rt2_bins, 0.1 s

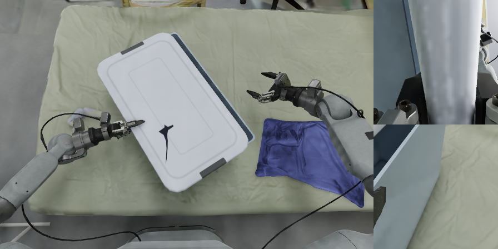R 632 -307 393, 57 68 -47, 77 -64 1, 100. L 477 119 356, 27 -96 1, 0 1 100, 22. Camera 150 -6 1267, 33 -4 -94, -2 -100 4

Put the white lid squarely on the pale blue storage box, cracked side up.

0 128 128 128 128 128 128 0 128 128 129 128 128 128 255
